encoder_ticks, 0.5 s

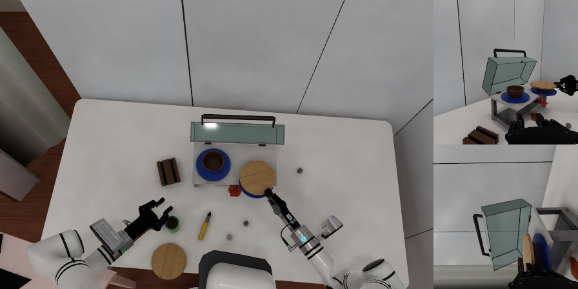R joints 22 101 -17 47 -95 -83 83, 363 -134 139, 82 57 -1, 0 0 -100, 8. L joints -38 -91 53 -64 76 100 4, 318 179 151, 69 -70 -18, -71 -71 0, 29. Camera 35 32 1284, 39 -1 -92, 0 -100 1
2301,3193,1860,2581,963,1099,2991,8,1615,1011,2650,1322,2916,3180,2093,29

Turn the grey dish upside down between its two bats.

2288,3190,1854,2580,956,1087,2990,18,1615,1011,2650,1322,2916,3180,2093,30
